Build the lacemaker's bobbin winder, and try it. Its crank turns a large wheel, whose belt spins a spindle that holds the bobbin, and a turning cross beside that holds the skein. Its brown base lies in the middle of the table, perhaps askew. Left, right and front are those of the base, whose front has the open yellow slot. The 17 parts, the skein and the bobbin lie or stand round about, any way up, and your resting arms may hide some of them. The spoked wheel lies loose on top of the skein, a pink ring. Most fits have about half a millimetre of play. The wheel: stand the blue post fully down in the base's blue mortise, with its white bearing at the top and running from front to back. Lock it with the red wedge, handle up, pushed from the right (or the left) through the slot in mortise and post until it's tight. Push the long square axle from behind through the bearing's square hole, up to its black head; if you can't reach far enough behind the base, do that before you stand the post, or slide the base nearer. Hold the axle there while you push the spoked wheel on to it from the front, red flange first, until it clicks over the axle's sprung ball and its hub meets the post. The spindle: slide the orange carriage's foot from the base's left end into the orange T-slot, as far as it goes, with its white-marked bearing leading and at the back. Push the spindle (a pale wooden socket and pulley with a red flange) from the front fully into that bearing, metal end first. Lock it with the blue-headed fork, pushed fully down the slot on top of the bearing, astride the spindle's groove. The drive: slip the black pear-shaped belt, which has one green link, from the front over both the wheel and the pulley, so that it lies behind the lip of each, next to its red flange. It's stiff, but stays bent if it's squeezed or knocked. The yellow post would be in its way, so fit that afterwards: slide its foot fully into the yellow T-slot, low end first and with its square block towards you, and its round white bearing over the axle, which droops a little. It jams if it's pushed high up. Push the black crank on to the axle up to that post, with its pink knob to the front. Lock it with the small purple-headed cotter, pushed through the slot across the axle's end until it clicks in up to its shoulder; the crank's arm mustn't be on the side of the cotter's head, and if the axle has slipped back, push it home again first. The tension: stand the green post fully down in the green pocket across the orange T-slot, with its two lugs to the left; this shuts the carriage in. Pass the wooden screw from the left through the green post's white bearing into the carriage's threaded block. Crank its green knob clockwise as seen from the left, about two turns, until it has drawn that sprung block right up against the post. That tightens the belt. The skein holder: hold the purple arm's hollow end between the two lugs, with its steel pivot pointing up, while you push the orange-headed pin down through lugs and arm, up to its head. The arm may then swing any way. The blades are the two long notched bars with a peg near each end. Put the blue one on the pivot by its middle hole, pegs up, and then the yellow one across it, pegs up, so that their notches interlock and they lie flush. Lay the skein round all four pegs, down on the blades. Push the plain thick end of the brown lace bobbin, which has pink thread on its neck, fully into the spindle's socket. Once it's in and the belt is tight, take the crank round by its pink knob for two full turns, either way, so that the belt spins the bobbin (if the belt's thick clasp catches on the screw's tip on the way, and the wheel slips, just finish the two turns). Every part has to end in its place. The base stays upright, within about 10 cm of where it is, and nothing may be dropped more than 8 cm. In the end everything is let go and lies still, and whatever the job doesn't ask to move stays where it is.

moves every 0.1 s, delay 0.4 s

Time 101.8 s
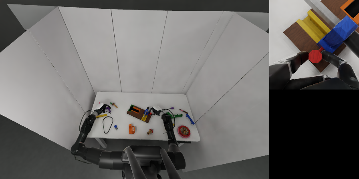C550 R551784403450585485464495593022e594769321 L441759400571570505513479597030e396742304

R501502500
R501502500
R501502500
hold
R503499500
R506497501
R513492503
R519488504
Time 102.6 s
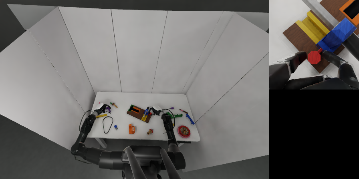C550 R550784403449585485464494593027e594769321 L441759400571570505513479597030e396742304

R524489504500505502500
R524493503501508505500
R517505495501514513500
R512515488502518519500
R507524481501520522500
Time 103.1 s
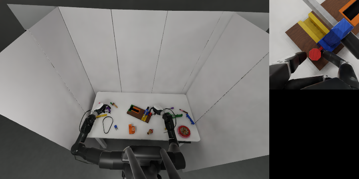C550 R553781403447584485463494593028e595769320 L441759400571570505513479597030e396742304

R502529478500520522500
R499525484499515517469
R495520489499510512469
R494511496499506506495
R495505499499502502500
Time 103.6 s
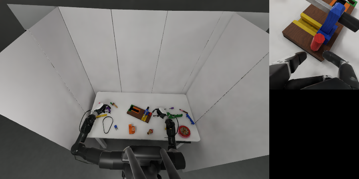C550 R559783401426567507491481598028e590776307 L441759400571570505513479597030e396742304

R499502500
R501502500e495501500
R502501500e495501500
hold
hold
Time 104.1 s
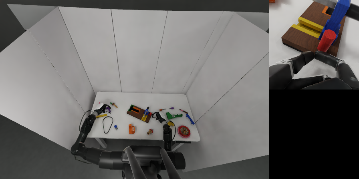C550 R556789398419556516506480598000e580781298 L441759400571570505513479597030e396742304

hold
hold
hold
R498500501
R496500502
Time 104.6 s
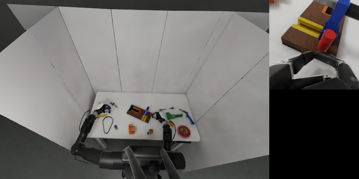C550 R556789398419556517507480598000e579782298 L441759400571570505513479597030e396742304

R492500503
R490499503
R492500502
R493498502
R491497502501499501500
